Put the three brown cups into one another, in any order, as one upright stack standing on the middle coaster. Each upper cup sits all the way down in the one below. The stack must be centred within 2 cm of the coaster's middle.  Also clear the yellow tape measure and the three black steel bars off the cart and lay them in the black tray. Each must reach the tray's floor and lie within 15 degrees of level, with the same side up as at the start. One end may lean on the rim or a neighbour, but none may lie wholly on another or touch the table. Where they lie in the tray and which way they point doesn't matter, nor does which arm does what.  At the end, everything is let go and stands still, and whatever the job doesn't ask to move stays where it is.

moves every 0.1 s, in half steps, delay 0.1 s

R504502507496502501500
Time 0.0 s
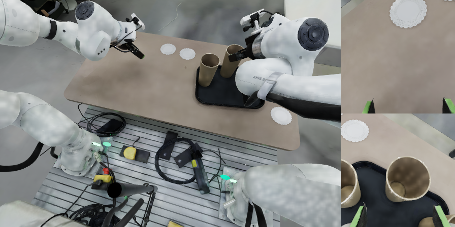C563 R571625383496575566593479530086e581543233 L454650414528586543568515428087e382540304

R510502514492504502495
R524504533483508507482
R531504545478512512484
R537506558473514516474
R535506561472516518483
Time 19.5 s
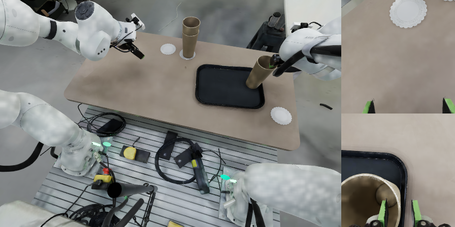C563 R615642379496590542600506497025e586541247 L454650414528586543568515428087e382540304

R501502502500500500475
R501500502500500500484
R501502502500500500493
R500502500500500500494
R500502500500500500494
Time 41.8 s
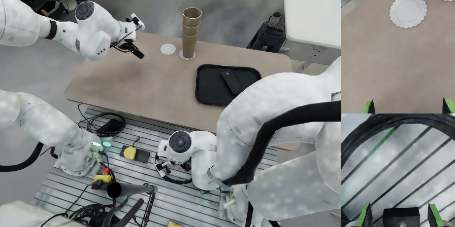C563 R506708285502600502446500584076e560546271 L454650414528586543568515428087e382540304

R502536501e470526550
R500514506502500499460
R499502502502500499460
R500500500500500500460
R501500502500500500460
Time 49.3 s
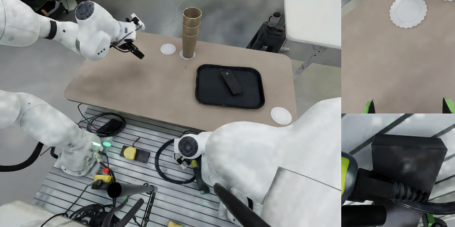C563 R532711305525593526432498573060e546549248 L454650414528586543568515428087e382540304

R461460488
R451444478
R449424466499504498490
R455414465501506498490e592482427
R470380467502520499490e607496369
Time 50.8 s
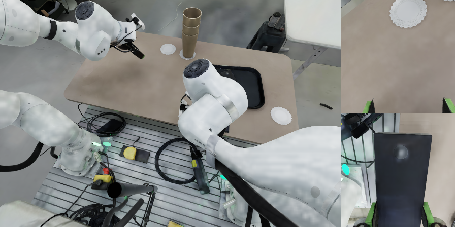C563 R548657317534594492526499596059e573547225 L454650414528586543568515428087e382540304

R583494598501556498490
R581490600502558499490
R582492596501558498490
R584490595501556498490
R583490598501556498490
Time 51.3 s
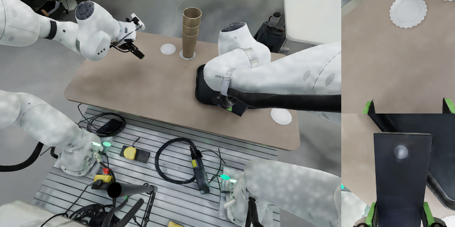C563 R569658339526594476569499572059e571542249 L454650414528586543568515428087e382540304

R580490596501556498490
R585490597499558498490
R582492594499556498490
R577492591499552498490
R560500575501542498490
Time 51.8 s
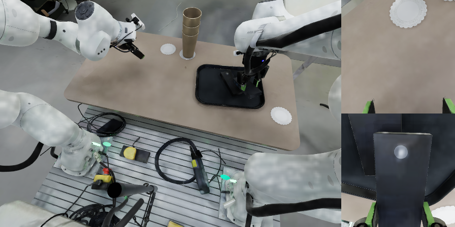C563 R592659362510593465597499526059e583544276 L454650414528586543568515428087e382540304

R545506560501534498490
R524508535501520498490
R512506520499508498490
R502498508
R502492506
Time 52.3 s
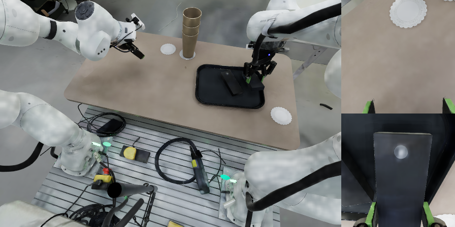C563 R600663372503593463600499505059e591549288 L454650414528586543568515428087e382540304

R500488506
R499488504
R499490502
R501494502
hold
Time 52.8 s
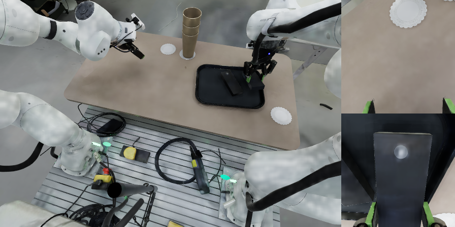C563 R600662373503593464600498505059e591549288 L454650414528586543568515428087e382540304

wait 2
R500504500504500501490
R500506500507500502490
R499514498511500503490
R497518497516498504490
R498524499520498505490
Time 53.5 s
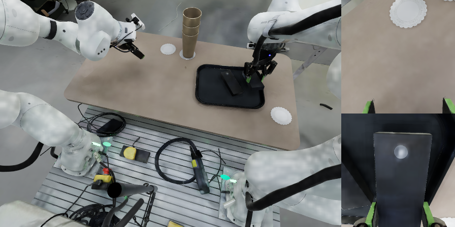C563 R601664373502595469600499505059e590548286 L454650414528586543568515428087e382540304

R497524497521498507490
R497524497521498507490
R498522499521498507490
R498520499516498506490
R499516498514498505490
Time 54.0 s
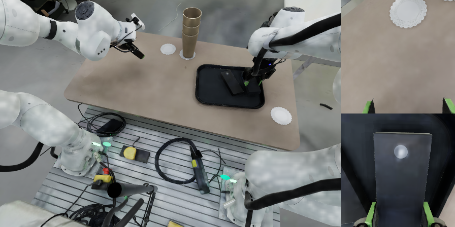C563 R600670373498599486600503507059e588545279 L454650414528586543568515428087e382540304

R500512500511498503490
R500510500511498503490
R499506498507500502490
R500504500
hold
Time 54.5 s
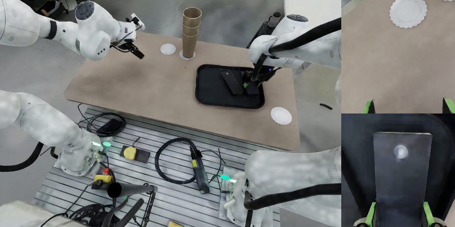C563 R600672373496600494600505508059e587544277 L454650414528586543568515428087e382540304

hold
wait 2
R500500500502500501514 L500502485499502502500
R500500500502500501512 L500506471495506504500
R500498500500500500512 L501510435490512509500
R499500498500500500506 L499512411487518512500
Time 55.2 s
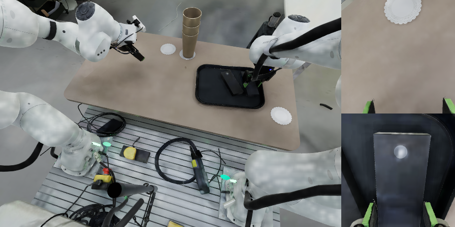C563 R600672373496600495600505508068e587544276 L454651410527588540565514425087e380540301

R499492498 L499516384485522514500
R502480499 L499518376484524517500
R501446498 L500522371482524519500
R501420498 L499518374484524519500
R525420487498506501500 L499520374484524519500
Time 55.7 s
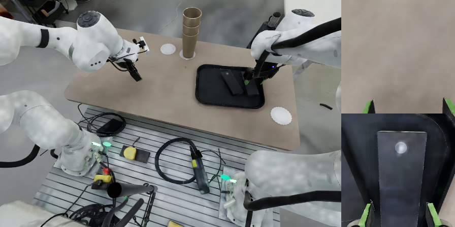C563 R600665373496600495600504508071e585543273 L454656379518596522545512412087e370543290

R548438477498512501500 L498520372485524521500
R582454467499520502500 L501520373487522522500
R593452462501524502500 L503520375489522522500
R602448457500524500500 L499524374489522522500
R598450457500524500500 L497524376489520522500
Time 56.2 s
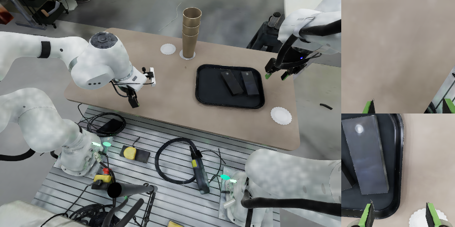C563 R618649366495600496600505491071e582541264 L453662346502600508522507403087e362546285

R595454460498524501500 L496530379491518521500
R595454462498524501500 L496536379491518521500
R576462469500518500500 L491548382493518521500
R562468475500514500500 L490554387495516520500
R537482484500510500500 L482566397496512516500
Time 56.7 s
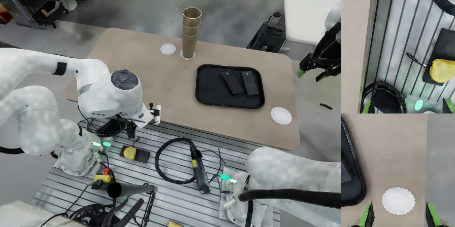C563 R642637356494600497596505471071e583541260 L451672314483598502503503400087e364544290

R524488489498506501500 L481572408497510511500
R509496495 L478568435498506507500
R504500499 L480562451
L489542474500502500500
L491528484
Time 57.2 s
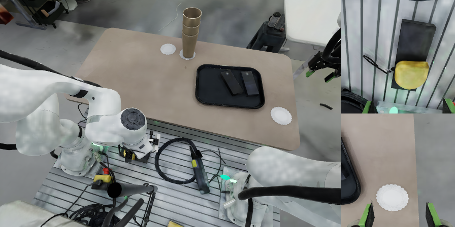C563 R646635354494600497594505468071e584541260 L445688296474597501496501400087e378541294

L498510494
L498504501
hold
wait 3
L498514501500504500500
L496526501500508500500
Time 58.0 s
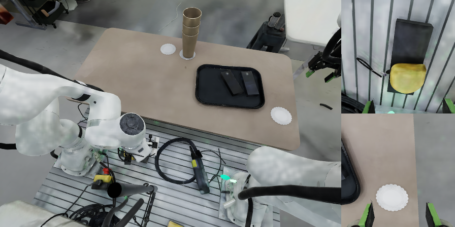C563 R646635354494600497594505468071e584541260 L444691295475597502495501400087e384541296

L490552501500510500500
L488564503500510500500
L488562503
L492550502
L495530504
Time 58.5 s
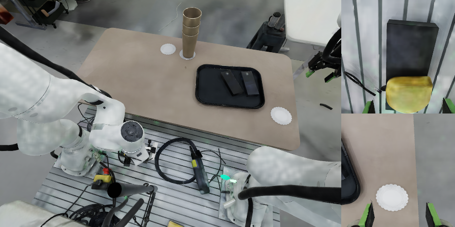C563 R646635354494600497594505468071e584541260 L442704295474597503488500401087e397541300

L496520501
L498508501500500500460
L500504500500500500460
L500502500500500500460
L500500500500500500460
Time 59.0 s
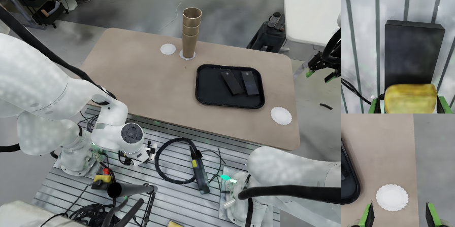C563 R646635354494600497594505468071e584541260 L441707295475597504488501401070e404542304

L500500500500500500460
L500500500500500500460
L500500500500500500460
L500488500500500500460
L500474500
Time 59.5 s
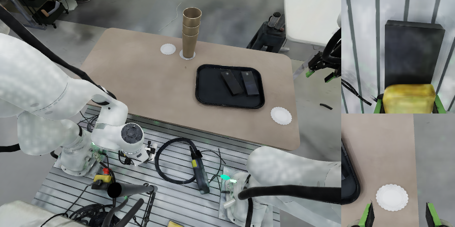C563 R646635354494600497594505468071e584541260 L441707295475597503489500401062e399542302

L508442500
L516418498
L531396500498512501490
L538388504499524502490
L548388518499536502490
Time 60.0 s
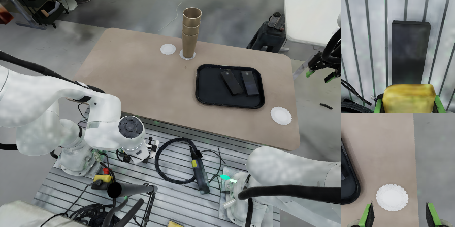C563 R646635354494600497594505468071e584541260 L446689296476597505482501402062e381541294

L551390526501546502490
L567408540500546500490
L579422547501544502490
L594448557501540502490
L601462559499538502490
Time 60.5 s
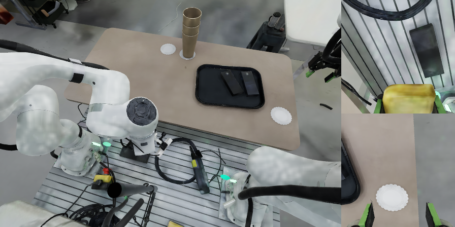C563 R646635354494600497594505468071e584541260 L463665305480597515445501417062e374542294

L608478560501534502490
L608484562500530500490
L610492561500530500490
L608494562500528500490
L608496560501528502490
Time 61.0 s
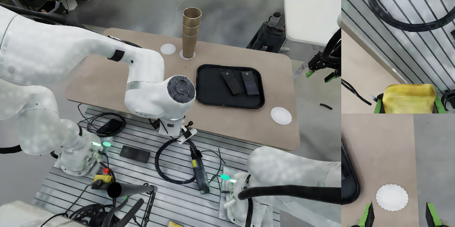C563 R646635354494600497594505468071e584541260 L494661323485597520421501439062e398542305

L609496559501528502490
L611494563501528502490
L610492561502528499490
L608492560500528500490
L606494560501530502490
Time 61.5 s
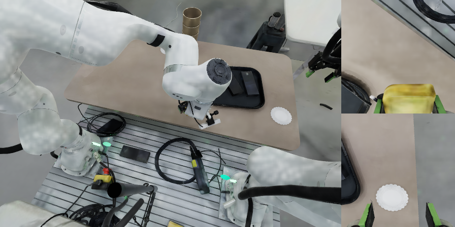C563 R646635354494600497594505468071e584541260 L523661339491597523407501462062e419549317

L609492564501528502490
L612492561502528499490
L607496558500528500490
L600500556501526502490
L581506546501520502490
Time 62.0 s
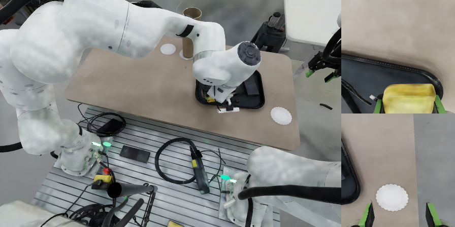C563 R646635354494600497594505468071e584541260 L550661355498597525401501488062e435562326

L567510533502516501490
L538512517502510501490
L519512509
L505504503
L502496501
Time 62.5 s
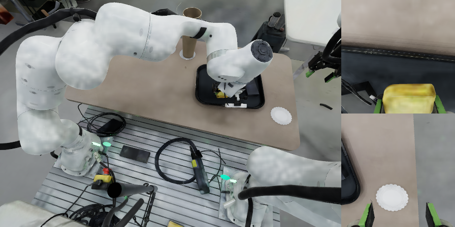C563 R646635354494600497594505468071e584541260 L559665360499597525400500495062e444572330

L502494499
L501496498
L502496499
L502496499
hold
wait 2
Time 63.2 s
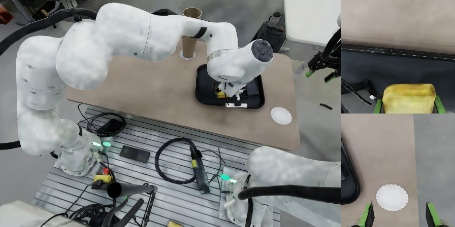C563 R646635354494600497594505468071e584541260 L559665360499597526400500495062e444572330

hold
L500510500
L500520500
L500534500
L502538499
L502532499
L502524499
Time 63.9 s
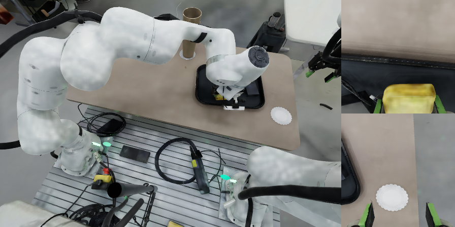C563 R646635354494600497594505468071e584541260 L559671360498597526400500496062e445574330

L502516499
L500514500
L502508499
hold
hold
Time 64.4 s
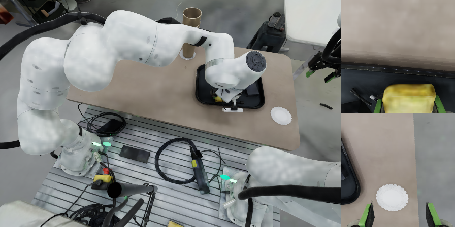C563 R646635354494600497594505468071e584541260 L559674360499597526400500496062e446575330

hold
hold
L500500500499502498514
L500500500500502500512
L498500501498500501512
L498498501498500501507
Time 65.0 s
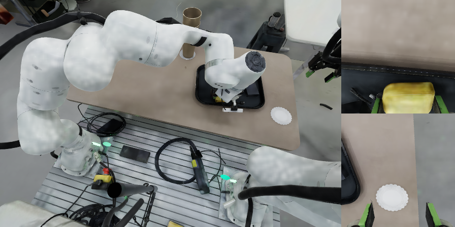C563 R646635354494600497594505468071e584541260 L559674360499597526400500496071e446575330

L499486498
L499474498
L495444497
L491426496500498500500
L466442482498488501500
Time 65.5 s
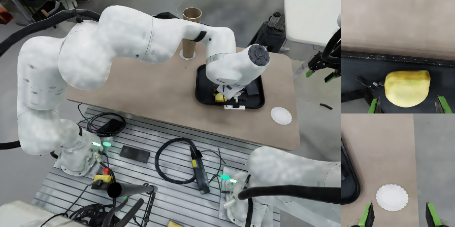C563 R646635354494600497594505468071e584541260 L559666360500597526400501496074e444572329

L446470469498482501500
L416502452496472501500
L397508443496466499500
L384510439498464499500
L386510438497462497500
